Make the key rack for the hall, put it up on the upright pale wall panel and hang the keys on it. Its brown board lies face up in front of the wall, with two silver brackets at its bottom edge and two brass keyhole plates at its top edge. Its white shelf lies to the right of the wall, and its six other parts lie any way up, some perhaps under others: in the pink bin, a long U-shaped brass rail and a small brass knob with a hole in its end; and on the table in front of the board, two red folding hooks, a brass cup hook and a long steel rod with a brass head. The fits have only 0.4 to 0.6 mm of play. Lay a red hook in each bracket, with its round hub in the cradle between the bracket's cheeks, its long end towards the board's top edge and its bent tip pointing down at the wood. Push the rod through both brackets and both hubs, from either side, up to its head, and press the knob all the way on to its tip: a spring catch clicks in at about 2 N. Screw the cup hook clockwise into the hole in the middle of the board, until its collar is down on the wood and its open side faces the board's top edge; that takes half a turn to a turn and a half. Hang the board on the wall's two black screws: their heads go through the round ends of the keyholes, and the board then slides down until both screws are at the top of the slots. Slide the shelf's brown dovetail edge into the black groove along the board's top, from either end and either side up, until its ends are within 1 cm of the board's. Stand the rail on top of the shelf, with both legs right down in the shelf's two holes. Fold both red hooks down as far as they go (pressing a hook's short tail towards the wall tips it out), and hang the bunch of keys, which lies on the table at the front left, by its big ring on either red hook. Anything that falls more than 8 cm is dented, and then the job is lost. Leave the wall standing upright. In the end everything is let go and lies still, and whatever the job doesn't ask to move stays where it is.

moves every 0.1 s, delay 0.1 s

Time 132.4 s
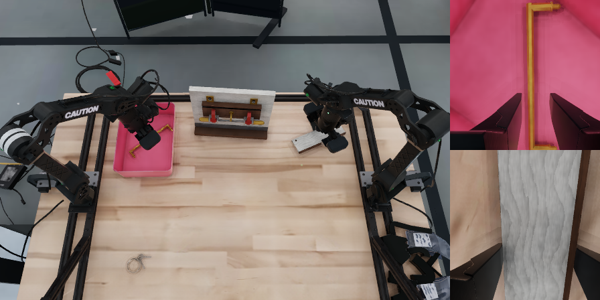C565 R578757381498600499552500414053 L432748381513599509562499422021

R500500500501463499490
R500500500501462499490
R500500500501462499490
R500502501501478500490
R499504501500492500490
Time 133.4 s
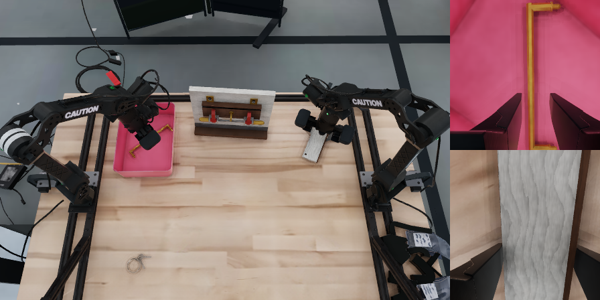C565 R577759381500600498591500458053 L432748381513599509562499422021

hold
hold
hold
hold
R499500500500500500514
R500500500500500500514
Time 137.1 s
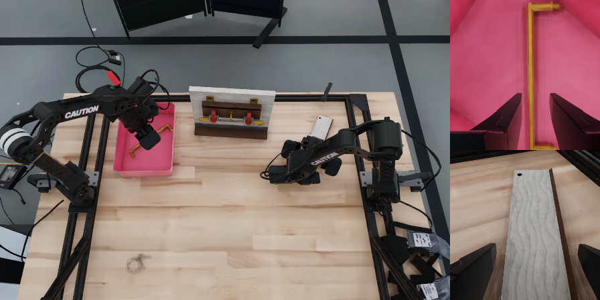C565 R573756372538556574590494457066 L432748381513599509562499422021

R502505502
R502504502
R502504503
R501502502
hold
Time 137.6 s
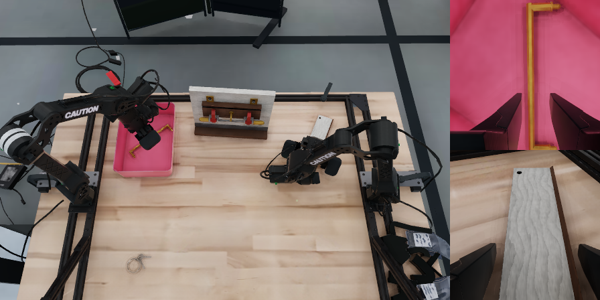C565 R574758373538556574590495458066 L432748381513599509562499422021

hold
hold
hold
R500500500500500499460
R500500500500500499460
R500500499500500500460
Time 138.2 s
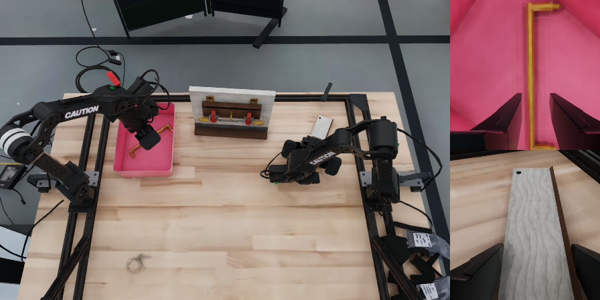C565 R574758373539556573590493458053 L432748381513599509562499422021

R499500500500500501460
R500500500500500500460
R500500500500500500460
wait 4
R500486500500498500490
R500472501500496500490
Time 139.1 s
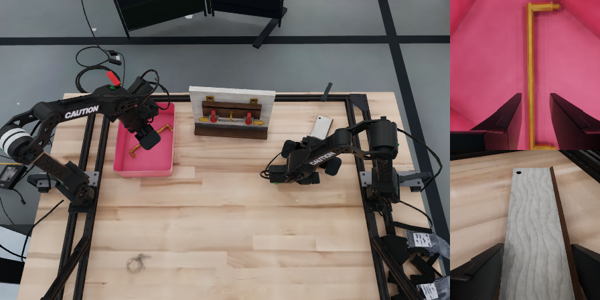C565 R573756373537556574591495458053 L432748381513599509562499422021

R499472501500488499490
R497478502500482500490
R496484502501479500490
R496486502501479500490
R497487501501479500490
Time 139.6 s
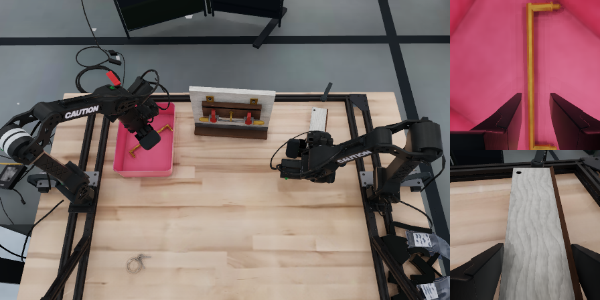C565 R572745374516556581599494485053 L432748381513599509562499422021

R496487501500480500490
R497488502500480499490
R496488502500479500490
R496488501501479500490
R497488501501480500490
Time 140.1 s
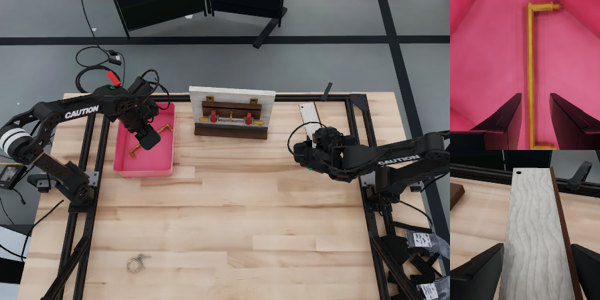C565 R570740375486557581598494521053 L432748381513599509562499422021

R497488501501480500490
R496487501500479500490
R496487500500479500490
R496488500500479500490
R497488500501479500490
